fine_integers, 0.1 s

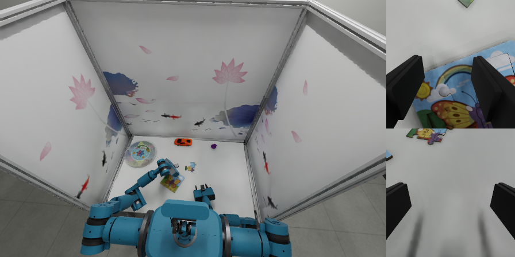R 374 -73 59, 76 19 -63, 25 -97 1, 72. L 494 143 47, 25 -25 -94, -76 -65 -3, 44. Camera -83 -29 1294, 65 4 -76, 8 -100 1
37374,-7294,5939,-27227,-3455,-13051,7200,49393,14338,4733,26978,-12504,5053,4399

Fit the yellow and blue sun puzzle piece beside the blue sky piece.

37371,-7306,5934,-27230,-3452,-13048,7200,48841,15516,4604,27424,-11570,5176,4347
